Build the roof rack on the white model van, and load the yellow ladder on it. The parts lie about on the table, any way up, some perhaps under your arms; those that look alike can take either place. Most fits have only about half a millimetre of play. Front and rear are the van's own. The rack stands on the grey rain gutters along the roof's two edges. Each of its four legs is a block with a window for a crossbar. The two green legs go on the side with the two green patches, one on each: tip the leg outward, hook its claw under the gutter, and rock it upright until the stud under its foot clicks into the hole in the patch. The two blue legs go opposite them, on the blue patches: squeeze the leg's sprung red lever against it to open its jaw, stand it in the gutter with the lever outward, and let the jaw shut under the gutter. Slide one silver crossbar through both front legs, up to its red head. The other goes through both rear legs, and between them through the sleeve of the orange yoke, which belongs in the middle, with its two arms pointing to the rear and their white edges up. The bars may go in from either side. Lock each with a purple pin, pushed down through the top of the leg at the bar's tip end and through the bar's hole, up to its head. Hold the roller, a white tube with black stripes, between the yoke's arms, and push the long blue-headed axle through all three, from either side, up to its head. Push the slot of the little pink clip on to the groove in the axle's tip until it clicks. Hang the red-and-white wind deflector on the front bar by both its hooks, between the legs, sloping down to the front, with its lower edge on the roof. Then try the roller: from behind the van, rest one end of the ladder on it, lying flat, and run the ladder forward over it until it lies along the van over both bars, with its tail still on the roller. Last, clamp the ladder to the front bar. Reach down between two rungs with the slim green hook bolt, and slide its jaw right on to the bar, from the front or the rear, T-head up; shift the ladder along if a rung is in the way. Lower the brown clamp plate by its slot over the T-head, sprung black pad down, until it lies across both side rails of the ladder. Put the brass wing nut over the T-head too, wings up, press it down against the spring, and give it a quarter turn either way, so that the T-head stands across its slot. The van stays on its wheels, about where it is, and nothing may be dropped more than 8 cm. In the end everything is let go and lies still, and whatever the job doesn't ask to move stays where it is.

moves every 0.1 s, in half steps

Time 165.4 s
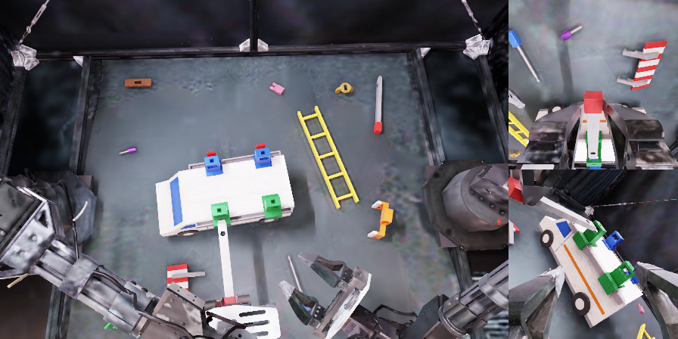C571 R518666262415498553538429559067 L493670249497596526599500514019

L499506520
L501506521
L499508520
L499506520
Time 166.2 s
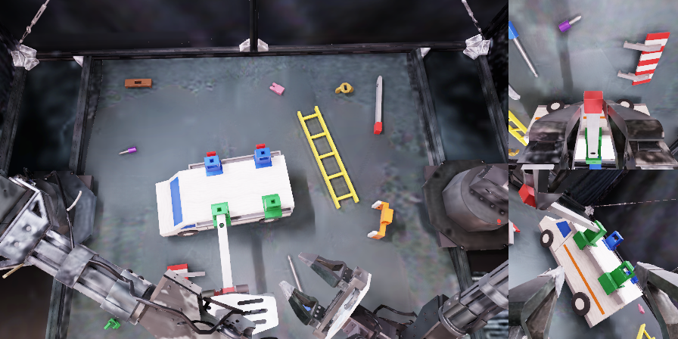C571 R518666262415498553538429559067 L492670253497596526599499514019

L499506522
L501506523
L500506527
L502504527
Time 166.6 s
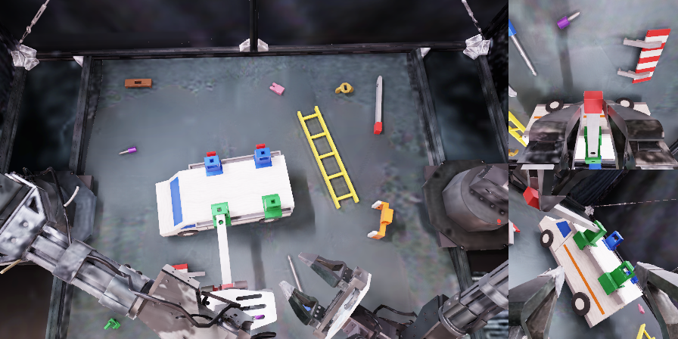C571 R518666262415498553538429559067 L492671255497597526599500513019

L502504527
L502504527
L501504529
L501504529
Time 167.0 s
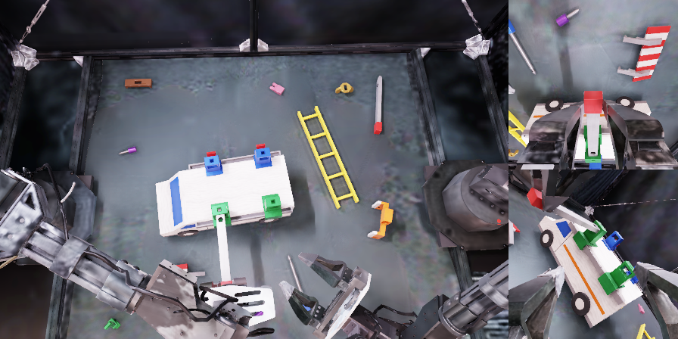C571 R518666262415498553538429559067 L491670256497597525599499513019

L502504533
L501508537504496501490
L502508542504494501490
L500500500500500500490
